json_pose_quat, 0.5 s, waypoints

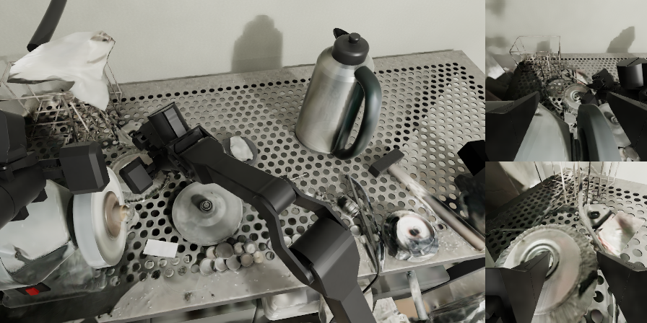R 502 142 87, 50 60 -62, 69 -71 -14, 56. L 359 219 314, 83 -3 -56, -3 -100 1, 86. Camera 65 -5 666, 56 -10 -82, -17 -99 1
{"right": {"position": [0.502, 0.142, 0.087], "rotation": [0.220, -0.846, -0.310, -0.374], "gripper": 0.056}, "left": {"position": [0.359, 0.219, 0.314], "rotation": [0.013, 0.883, -0.010, 0.469], "gripper": 0.086}}

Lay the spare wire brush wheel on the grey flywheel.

{"right": {"position": [0.433, 0.026, 0.099], "rotation": [0.164, -0.880, -0.182, -0.407], "gripper": 0.018}, "left": {"rotation": [0.013, 0.883, -0.009, 0.469]}}
